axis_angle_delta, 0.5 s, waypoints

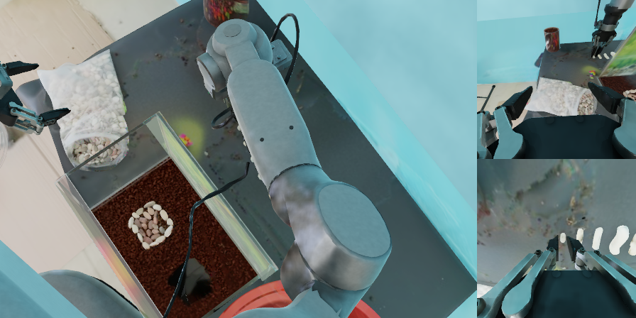R 489 71 14, 0 0 -100, -31 -95 0, 20. L 299 335 137, 79 -20 -58, -25 -97 0, 100. Camera 145 -198 1096, 25 20 -95, 63 -78 0

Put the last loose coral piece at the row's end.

right position: -0.8 -1.2 7.1; rotation: 0.05 0.13 0.99 0.1; gripper: 2.0
left gripper: 10.0
